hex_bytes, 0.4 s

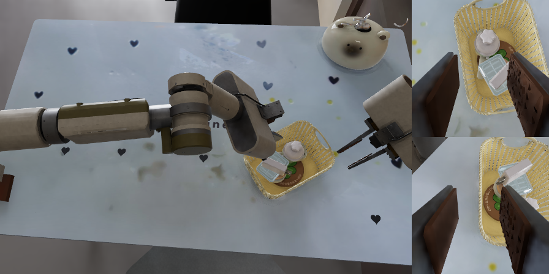R 260 651 227, -60 76 -23, -47 -11 88, 29. L 102 632 281, 49 86 16, 29 1 -96, 34. Camera 849, -5 92 39, 100 5 0

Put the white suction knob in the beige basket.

done
